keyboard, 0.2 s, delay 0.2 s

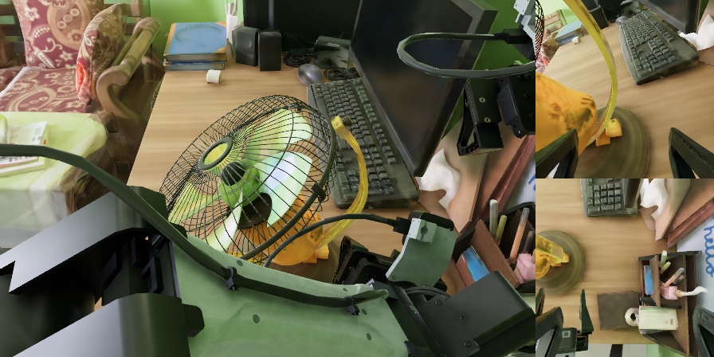R 253 255 336, -3 89 45, 100 2 3, 98. L 129 418 322, -5 30 95, 94 33 -5, 69. Camera 560, -1 67 74, 100 1 0

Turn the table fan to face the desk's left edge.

-
